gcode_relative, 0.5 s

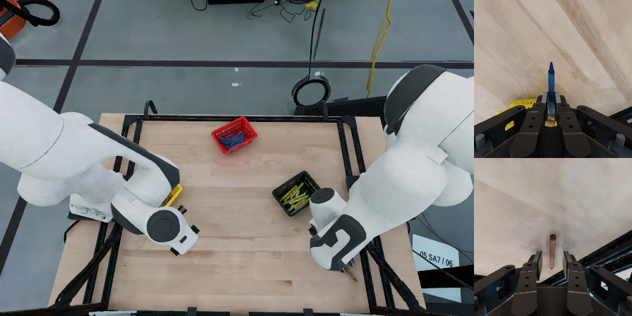R -227 -352 24, -48 -39 -79, 57 -82 6, 27. L -107 229 107, 24 19 -95, -75 66 -6, 8. Camera -312 4 1016, 44 1 -90, 1 -100 -1

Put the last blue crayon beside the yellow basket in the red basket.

T1 G91 G1 X0.1 Y-0.7 Z0.0 A0.0 B0.0 C0.0 S27.2
T2 G91 G1 X60.6 Y-33.2 Z-0.1 A-1.1 B1.7 C10.9 S0.1
